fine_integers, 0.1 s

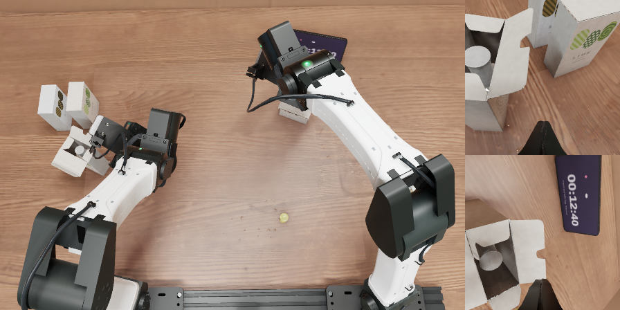R 452 -114 162, 52 -27 -81, 73 -36 58, 0. L 341 302 95, 45 69 -56, 88 -45 15, 0. Camera 31 36 905, 32 1 -95, -1 -100 -1
45235,-11381,16230,21849,13614,4282,0,34078,30222,9455,-20722,-13812,-12144,0

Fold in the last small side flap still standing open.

43755,-13292,15830,22842,15710,5458,0,34095,30205,9455,-20705,-13839,-12160,0
